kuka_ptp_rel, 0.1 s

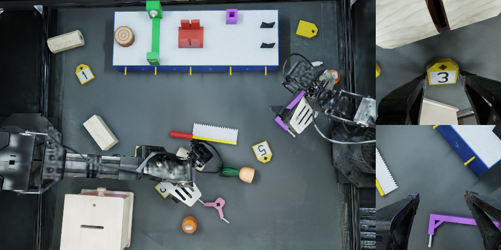R joints -26 -32 62 -4 21 18, 126 -217 106, 29 54 -79, 79 -60 -12, 61. L joints -6 30 0 -16 72 -44, -103 74 13, -23 25 -94, -72 -69 -1, 41. Camera -5 -37 868, 8 6 -99, 0 -100 -6

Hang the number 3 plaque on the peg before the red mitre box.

L: PTP_REL {A1 -0.03, A2 -0.90, A3 -0.53, A4 0.11, A5 1.26, A6 -0.37}
L: GRIP(30.2)
